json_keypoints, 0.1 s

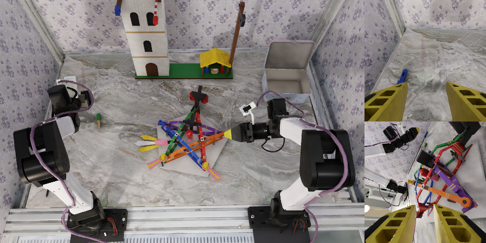R 265 -148 109, 8 95 -29, 49 -29 -82, 23. L 457 421 97, 85 13 -50, 14 -99 -3, 51. Camera -152 2 953, 49 1 -87, -1 -100 -2
{"right": {"points": [255.3, -262.3, 144.3, 254.5, -141.7, 127.0, 275.4, -154.2, 91.7]}, "left": {"points": [354.4, 404.9, 157.4, 461.7, 385.8, 95.9, 451.8, 456.1, 97.8]}}

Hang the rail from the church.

{"left": {"points": [370.4, 434.5, 141.7, 460.0, 407.7, 58.3, 455.0, 479.4, 60.9]}}
